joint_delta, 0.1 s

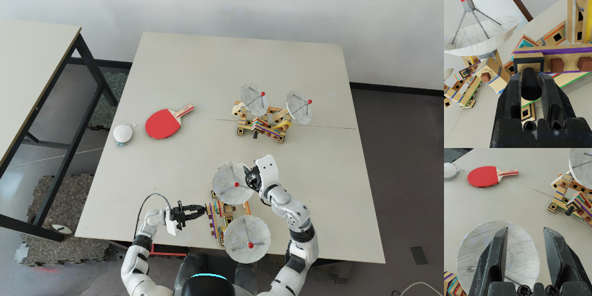R joints -76 -49 12 5 84 74 -17, 402 -91 311, 80 46 -39, 50 -87 -1, 35. L joints -31 43 -33 33 -32 -53 -56, 296 65 127, 25 -97 -1, -78 -20 -59, 18. Camera 65 -12 1050, 47 2 -88, 6 -100 1

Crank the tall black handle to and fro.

R500500500500500500500501 L545528502415568501572482
